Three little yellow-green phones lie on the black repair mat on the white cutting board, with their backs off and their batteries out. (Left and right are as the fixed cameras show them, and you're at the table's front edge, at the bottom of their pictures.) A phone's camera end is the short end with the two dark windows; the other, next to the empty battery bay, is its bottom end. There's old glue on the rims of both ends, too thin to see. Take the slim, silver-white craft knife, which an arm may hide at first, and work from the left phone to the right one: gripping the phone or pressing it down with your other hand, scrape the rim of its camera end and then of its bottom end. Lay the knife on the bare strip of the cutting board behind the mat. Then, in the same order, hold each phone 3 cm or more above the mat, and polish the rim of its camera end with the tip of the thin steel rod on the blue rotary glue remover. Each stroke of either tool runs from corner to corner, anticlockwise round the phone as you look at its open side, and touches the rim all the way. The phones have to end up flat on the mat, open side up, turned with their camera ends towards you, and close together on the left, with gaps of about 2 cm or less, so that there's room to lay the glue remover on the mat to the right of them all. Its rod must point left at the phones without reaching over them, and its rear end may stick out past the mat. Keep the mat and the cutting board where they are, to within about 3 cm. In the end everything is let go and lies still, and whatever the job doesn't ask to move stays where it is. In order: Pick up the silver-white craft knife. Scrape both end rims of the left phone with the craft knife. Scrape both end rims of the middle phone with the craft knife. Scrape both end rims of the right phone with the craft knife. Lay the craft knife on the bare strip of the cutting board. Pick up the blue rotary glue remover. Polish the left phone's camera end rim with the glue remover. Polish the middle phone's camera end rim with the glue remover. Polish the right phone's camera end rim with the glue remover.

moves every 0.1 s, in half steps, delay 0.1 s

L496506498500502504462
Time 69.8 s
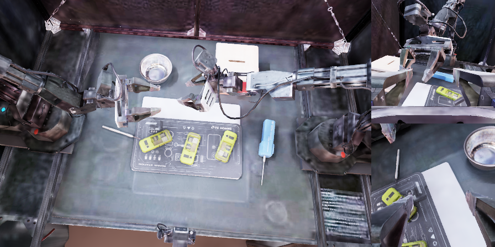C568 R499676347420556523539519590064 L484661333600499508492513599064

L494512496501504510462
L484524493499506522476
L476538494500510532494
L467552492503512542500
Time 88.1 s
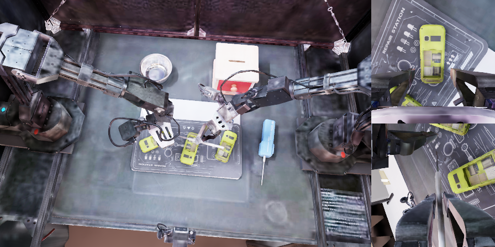C568 R510691311428561467547578541007 L480704322489599497544502410056

R517502487479514491494
R513506489492504497494
R511504491
R511506491
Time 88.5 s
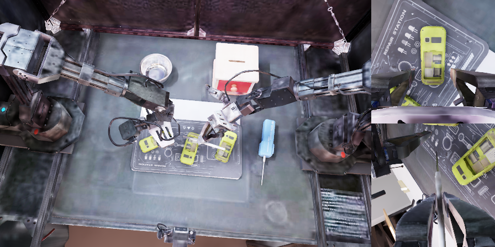C568 R512690310426559467554581524007 L480705321488599495544501410056

R511508489
R509506489
R507504491
R506504496
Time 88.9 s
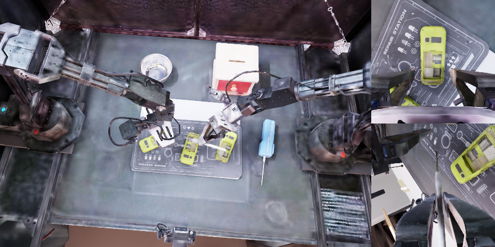C568 R512691309427559466554581524007 L480705322488599495545501411056

hold
hold
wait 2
L502506500500502500508
L502510500500502500508
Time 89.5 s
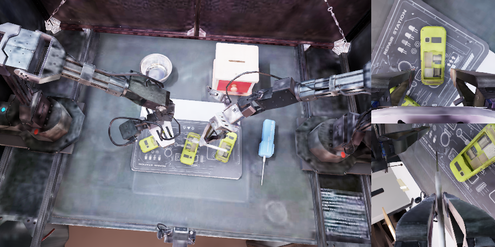C568 R513691309427559466554581525007 L480705322488599495544501410057

L502516502500500500505
L504518500
L502516500
L500512500
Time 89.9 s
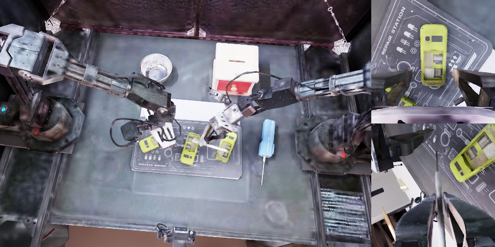C568 R513691309427559466554581525007 L481707322488599495544501410063

L498512500
L498514500
L496516502
L496518502
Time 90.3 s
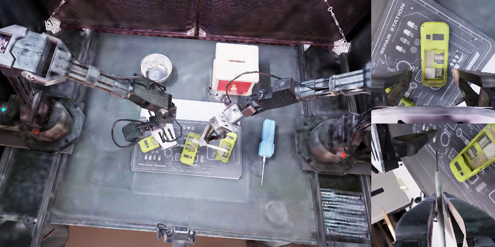C568 R513691309427559466554581525007 L481709321488599495544501410063

L492520503
L490520501
L488516501
L490514501
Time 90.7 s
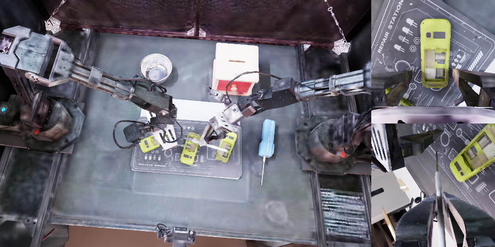C568 R513691309427559466554581525007 L482711322489599495544500410063

L490510501
L490506501
L488506499
L488506503
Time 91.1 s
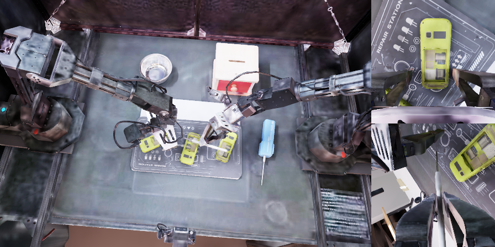C568 R513691309427559466554581525007 L482712322489599495544500410063

L492502501
L496502500
hold
hold
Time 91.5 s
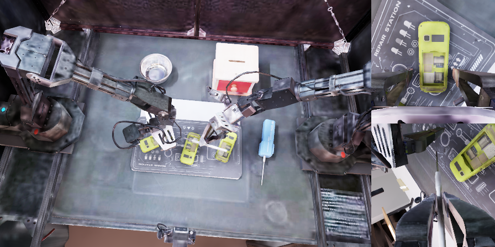C568 R513691309427559466554581525007 L481713322488599495544501410063

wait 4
L500498500500500500460
L500498500500500500460
L500500500500500500460
L500498500500500500460
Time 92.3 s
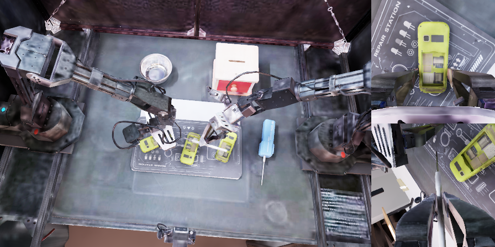C568 R513691309427559466554581525007 L481713322488599495544501410046

L500498500500500500460
L500498500500500500460
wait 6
L502488500
L502478500
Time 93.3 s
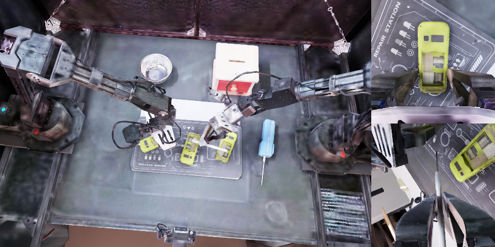C568 R513691309427559466554581525007 L480713322487599495544501410046

L498470500504480498490
L498466500506462496490
L488476499512430493490
L476488496514408493490
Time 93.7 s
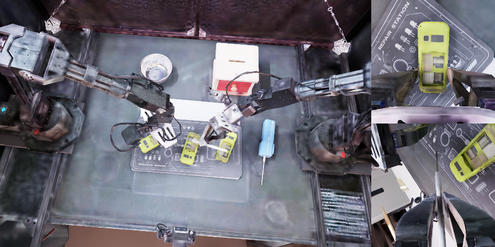C568 R513691309427559466554581525007 L479708322489599495566504425046

L469496492514394493490
L469496490511390491490
L469498492509386491490
L469500492507384489490
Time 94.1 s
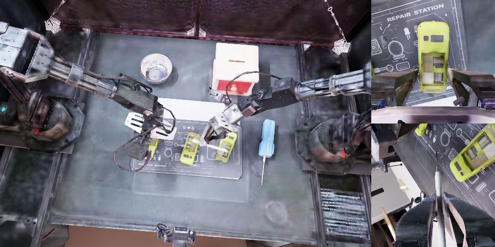C568 R513691309427559466554581525007 L474707322494600498598505479046

R498502500 L471498492503384488490
R496502500 L469502490501384488490
R474510498 L469500490497384486490
R452522499500498498494 L469502492497384486490
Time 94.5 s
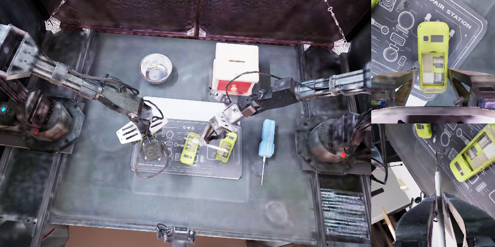C568 R513691309427559466554581524007 L468707321501600499583500555046

R418530497500496500494 L472502494493386486490
R397538495502494500494 L471504492491388487490
R406534496 L478504493491412491490
R422526495502496504494 L484506493493436492490
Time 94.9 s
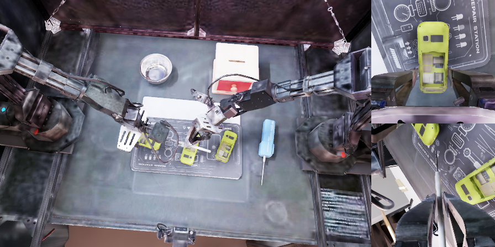C568 R500698310428560465555580525007 L463707320509600499523499597046

R450514495 L492508495496466494490
R470504494 L498512496500488496490
R485496493 L502520496
R489494493 L502528496
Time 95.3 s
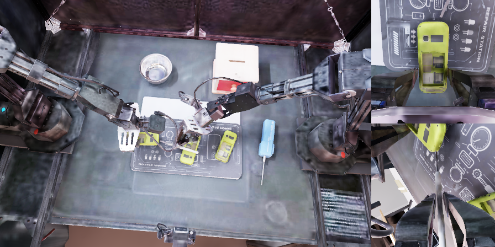C568 R493701310428560465554580526007 L461708320512599499500501600046

R491494493 L500530496
R491494493 L500526496
R494494494 L498520496
R496496494 L498514498
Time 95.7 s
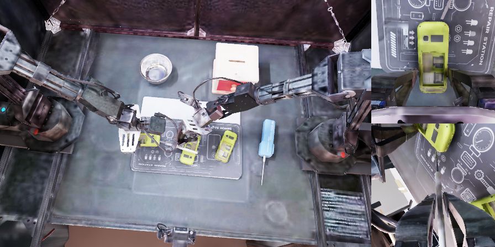C568 R492701309428560464554580526007 L462711320513599499500501600046

R496496496 L498510498
L500510498
L498510498
L498510498
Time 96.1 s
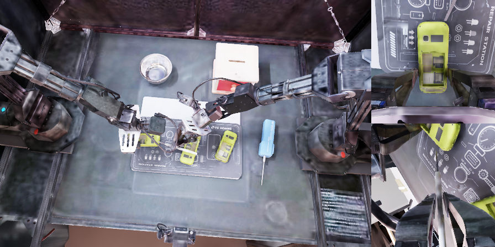C568 R491700309428559464553581527007 L462712320513599499500501600046

L500506498
L500504498
hold
hold
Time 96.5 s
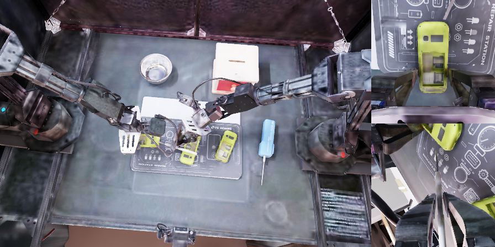C568 R491700309428559464553581527007 L461712320513599499501501600046

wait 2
R500502500
R498504500
R498512498498500498494
R496516496
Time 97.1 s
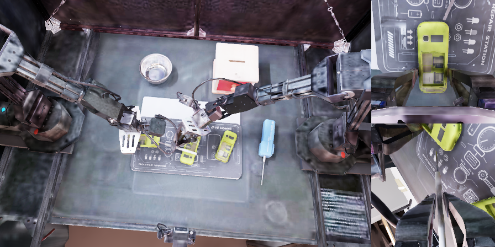C568 R491701309428559464553580527007 L461713320513599499501501600046

R494516496498498496494
R496512494
R498508494
R498504496
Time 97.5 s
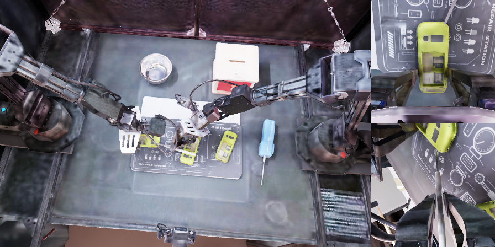C568 R491704309429560463554580527007 L461713320513599499501501600046

R500506498
R500506498
R500506498500500498494
R500510498
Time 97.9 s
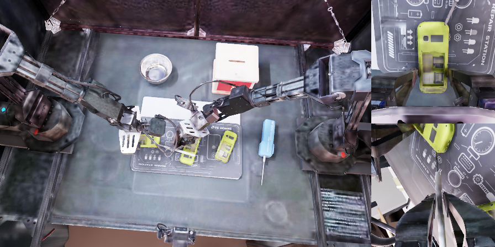C568 R490705308430561463554580527007 L461713320513599499501501600046

R500508500
R500508498
R502506500
R502506498
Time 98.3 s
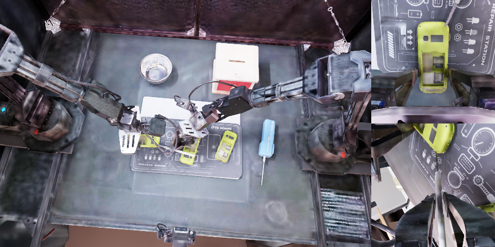C568 R490705308430561463554579527007 L461713320512599499501501600046

R504508500
R502506500
R504506500
R502506500
R502506500
R504506500
R504504500
R502504500
R502502498
R502500498
R502498494
R501496492
R503498492
R504498494
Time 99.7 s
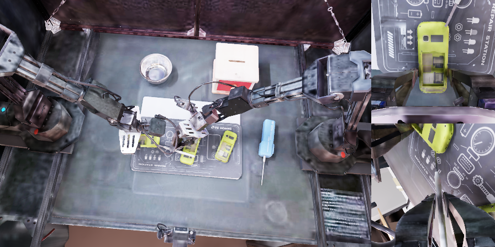C568 R490705308430561463555579527007 L461713320512599499501501600046

R504498496
R506498498
R506500502
R506502506498502498494
R505500510
R505500514
R505500518
R503500520500504500494
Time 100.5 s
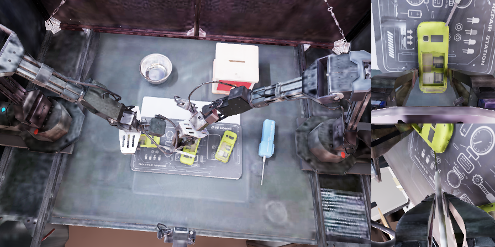C568 R490705308430561463555579526007 L461713320512599499501501600046

R501500522
R502500526500506500494
R502500530500508500494
R502500532500508500494
R502500536502508500494
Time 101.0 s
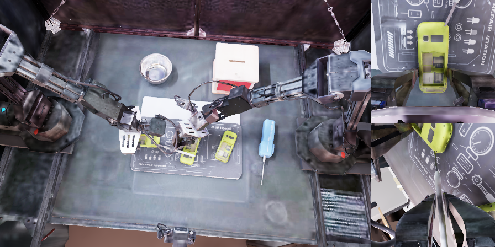C568 R490705308430561463555579526007 L461713320512599499501501600046

R502500536500508500494
R500500536500508500494
R500500536500508500494
R502498532500508500494
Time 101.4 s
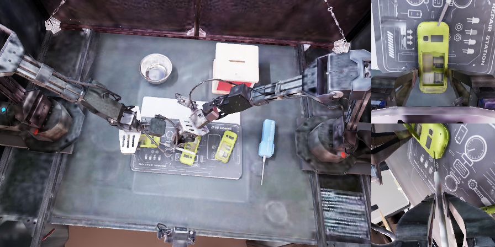C568 R490706311429561464556579525007 L461713320512599499501501600046

R502500532502508500494
R502500536500508500494
R501500538500508500494
R503500538500508500494
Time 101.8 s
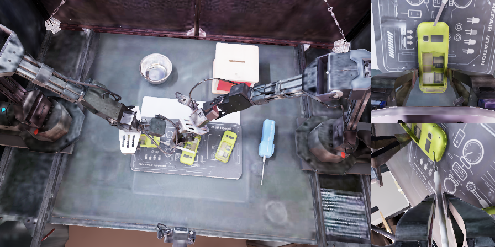C568 R490706312429561465556579524007 L461713320512599499501501600046

R502500534500508500494
R502498532500506500494
R500498534500506500494
R500498534500508500494
